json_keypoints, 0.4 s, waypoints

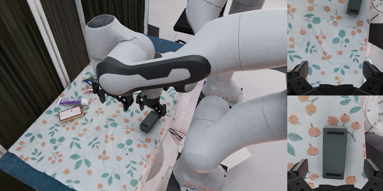R 248 91 90, 0 0 -100, -99 14 0, 85. L 329 249 297, 0 1 -100, -100 -1 0, 85. Camera 39 636 898, 27 -59 -76, -91 -41 0
{"right": {"points": [248.3, 91.8, 210.0, 300.1, 84.0, 89.9, 196.1, 99.0, 90.1]}, "left": {"points": [329.3, 247.6, 416.7, 276.5, 248.7, 296.9, 381.5, 249.2, 296.6]}}

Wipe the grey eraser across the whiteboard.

{"right": {"points": [246.4, 76.2, 168.4, 298.3, 66.2, 48.6, 195.1, 85.3, 48.3]}}
